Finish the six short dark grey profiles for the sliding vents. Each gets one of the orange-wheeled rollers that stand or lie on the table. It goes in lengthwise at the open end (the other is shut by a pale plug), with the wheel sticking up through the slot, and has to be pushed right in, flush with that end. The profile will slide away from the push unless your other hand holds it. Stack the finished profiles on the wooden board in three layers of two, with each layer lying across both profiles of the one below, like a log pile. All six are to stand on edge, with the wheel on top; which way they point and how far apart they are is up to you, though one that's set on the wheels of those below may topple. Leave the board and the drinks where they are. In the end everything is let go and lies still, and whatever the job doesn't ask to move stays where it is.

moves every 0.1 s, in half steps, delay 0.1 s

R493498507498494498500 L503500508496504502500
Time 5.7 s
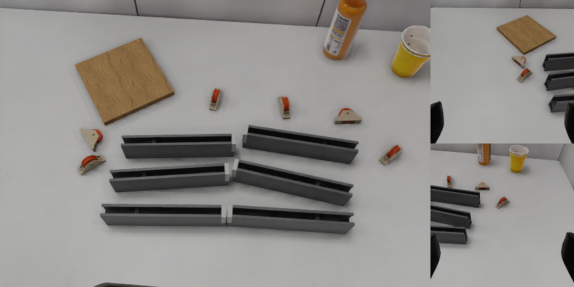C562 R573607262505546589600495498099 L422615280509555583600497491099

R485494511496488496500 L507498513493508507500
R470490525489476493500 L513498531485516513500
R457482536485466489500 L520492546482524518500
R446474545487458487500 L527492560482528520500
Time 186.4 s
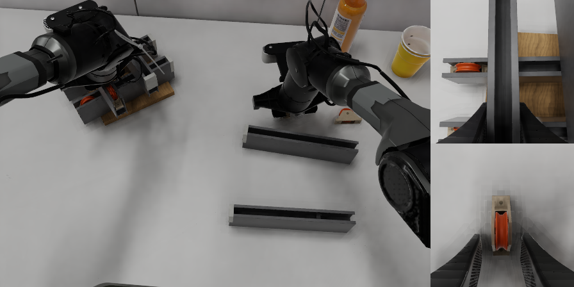C562 R533669355497598522599500513031 L447650363469585542583503556021

L500522496
L500500500500500500490
hold
hold
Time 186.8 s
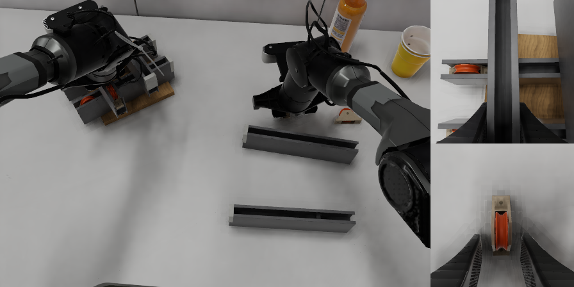C562 R533669355497598522599500513031 L447650363469585542583503556021

hold
R500500500500502500470 L500502500500500500522
R500500500500500500470 L500502500500500500522
R500500500500500500484 L500502500500500500518
R500500500500500500488
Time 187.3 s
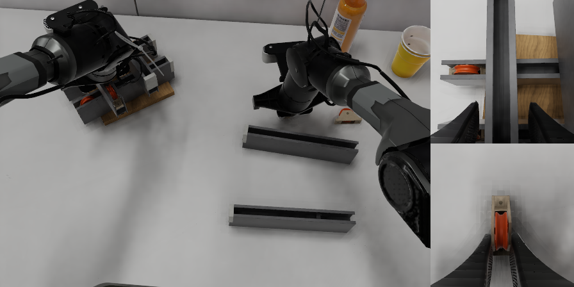C562 R533669355497598522599500512013 L447650363469585543583502556041

R500500500500500500488 L500504498
R500500500500500500488
hold
L498504498
L498504498
R500484500 L498486498
R500470500500498500490 L498470496
R500438500500492500490 L500436496
R498404500500486502490 L502406496
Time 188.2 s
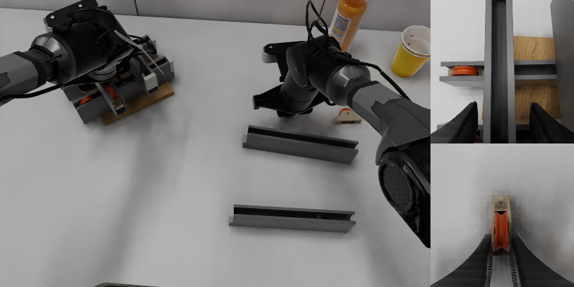C562 R534668355498598521599500513013 L447648364469585543583502556042

R503390492500476504490 L513408485498510500500
R508392481500472504490 L526424474498520500500
R526426457498466504490 L545458460498532500500
R539454438496464504490 L556482453498538498500
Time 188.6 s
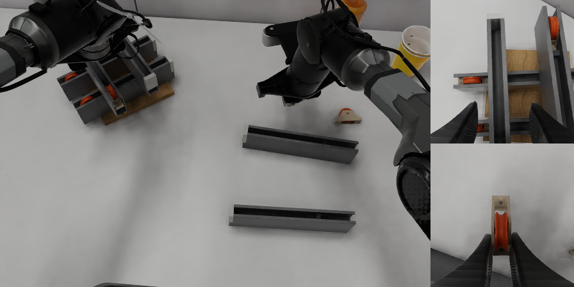C562 R534653353494598521597500525013 L449634363471584546586501551042

R537478438496470504490 L550498455498534498500
R537488438498470504490 L553500461500534498500
R539488438500468504490 L555498463502536498500
R537486440503470506490 L553498463502534498500
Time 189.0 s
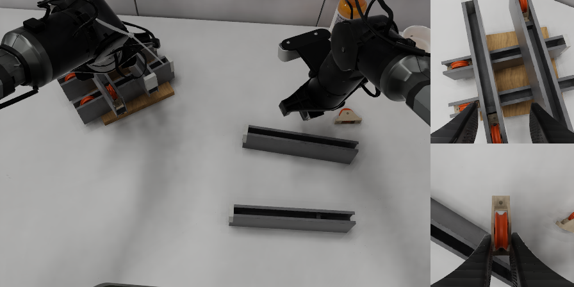C562 R540650342490598516591503542013 L456633357480584550594501535042

R539486438503468506490 L555498461502536498500
R540488434503468506490 L555498461502536496500
R536488436502468504490 L553498461502536496500
R538490436500468504490 L555498461502536496500
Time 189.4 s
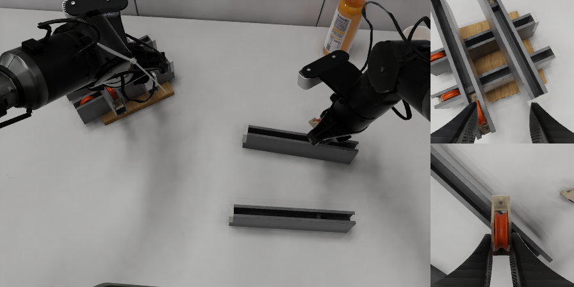C562 R547650331485598512582505557013 L464633351491584554599500517042

R540490434501466506490 L557496459502538498500
R538490436501470506490 L553496461502536498500
R538490432501468506490 L555496461502536498500
R538490430500466504490 L557498459502536498500
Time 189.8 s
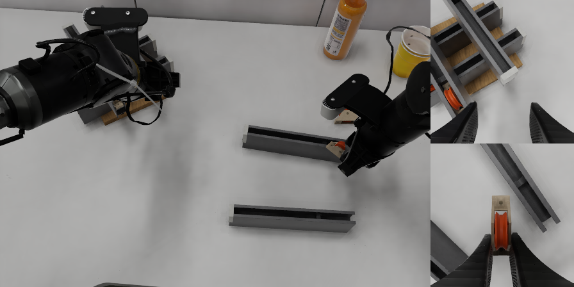C562 R554649320481598508571508570013 L471633345502583555600500498042

R536492432500468504490 L553498459502534496500
R538494430498468504490 L555498459502536496500
R539494424497466506490 L554496457502538496500
R536494427497468506490 L553496459502536498500
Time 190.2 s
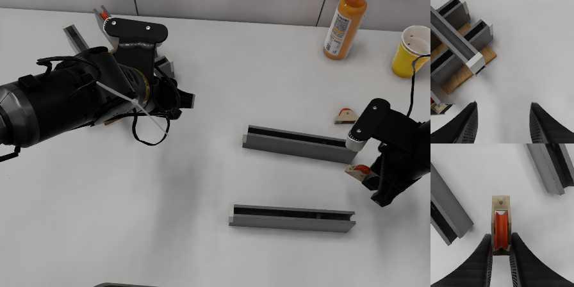C562 R561648309479598505557508582013 L479633340513583555598499479042

R532502429497470506490 L560496454502540498500
R530512433496470504490 L568496448502546496500
R520520452498478504490 L575496441502550496500
R509522471498488504490 L577496439504552496500
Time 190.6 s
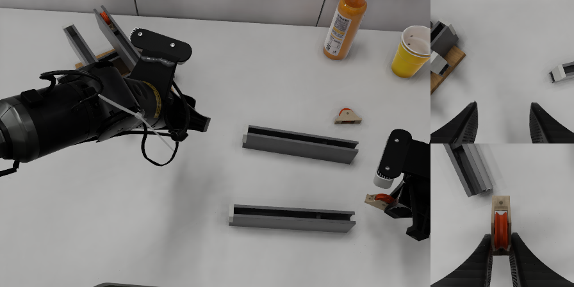C562 R568650299477597500543510590013 L488633333525582551591499458042

R501514488500496504490 L577496439504552496500
R498504498 L575496439504552496500
L575496439504552496500
L575496439504552496500
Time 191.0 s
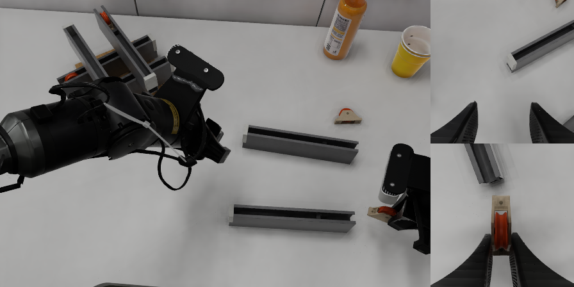C562 R569652296476597499539511591013 L499633324539581543575498434042

L577498439502554496500
L579498441502554496500
L579496441504552496500
L579496441504552496500
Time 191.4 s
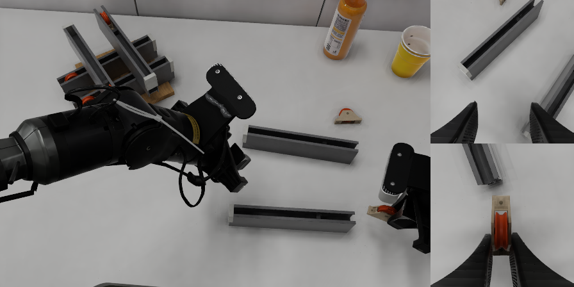C562 R568652296476597499540511591013 L510633315551580530553498415042

L577498439502552496500
L575498437502552498500
L567510440500550498500
L557520447500548498500
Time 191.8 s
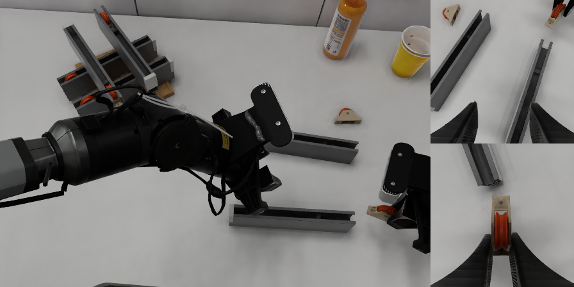C562 R568652296475597499540511591013 L522633307559579517528499404042

L539544460500542498500
L524558472500534498500
L513548483498522498500
L505546491498514498500
